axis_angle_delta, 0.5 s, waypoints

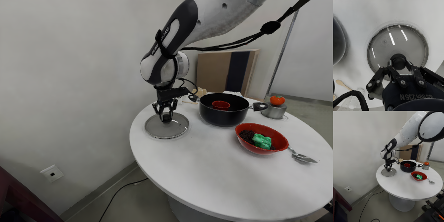R 742 167 48, 0 0 -100, -2 100 0, 51. Camera 245 356 370, 82 -32 -47, -40 -92 -7

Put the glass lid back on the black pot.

position: 0.1 0.0 0.0; rotation: 0.74 -0.23 -0.63 0.2; gripper: 0.5
